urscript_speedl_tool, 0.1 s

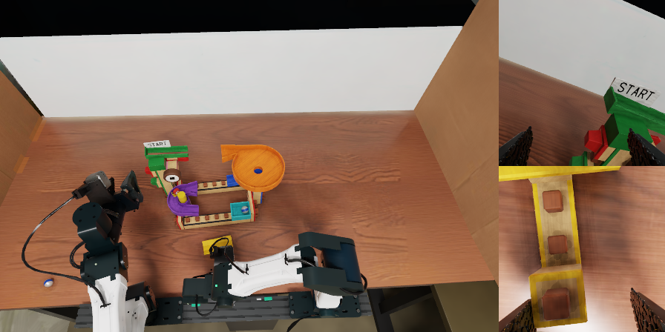R -61 912 226, -3 91 41, 98 -6 20, 62. L -336 680 419, -7 12 99, 93 -34 11, 64. Camera 964, 0 83 56, 100 0 0

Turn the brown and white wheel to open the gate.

speedl(in_tool([0.078, 0.045, -0.156, -0.03, -0.01, 0.03]), a=5) # right
rq_move(100) # right
speedl(in_tool([0.000, 0.000, 0.000, 0.00, 0.00, 0.00]), a=5) # left
rq_move(95) # left
